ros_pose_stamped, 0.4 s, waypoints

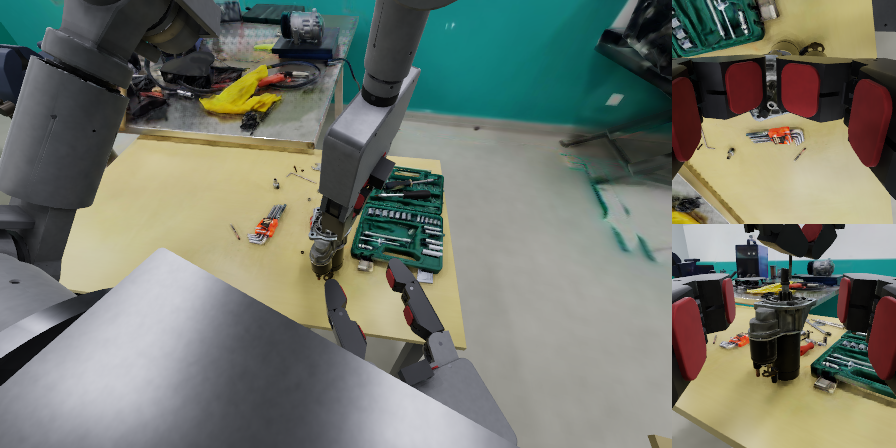R 381 113 206, 66 75 3, 75 -66 -1, 106. L 473 198 236, 12 19 -98, -99 6 -11, 2. Base. Head 29 50. Camera 129 31 674, 56 31 -76, 48 -88 0
right_pose: {position: {x: 0.3805, y: 0.1135, z: 0.2063}, orientation: {x: -0.635, y: -0.283, z: -0.653, w: 0.301}}
right_gripper: {position: 0.1059}
left_pose: {position: {x: 0.4725, y: 0.1979, z: 0.2361}, orientation: {x: -0.686, y: 0.719, z: 0.028, w: 0.107}}
left_gripper: {position: 0.0019}
base: {forward: 0.0000, left: 0.0000, turn_left: 0.000}
head: {pan: 0.509, tilt: 0.871}

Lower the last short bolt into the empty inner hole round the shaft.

right_pose: {position: {x: 0.3806, y: 0.1133, z: 0.2063}, orientation: {x: -0.635, y: -0.283, z: -0.653, w: 0.300}}
right_gripper: {position: 0.1054}
left_pose: {position: {x: 0.4727, y: 0.1974, z: 0.2298}, orientation: {x: -0.686, y: 0.719, z: 0.028, w: 0.107}}
left_gripper: {position: 0.0000}
head: {pan: 0.508, tilt: 0.871}
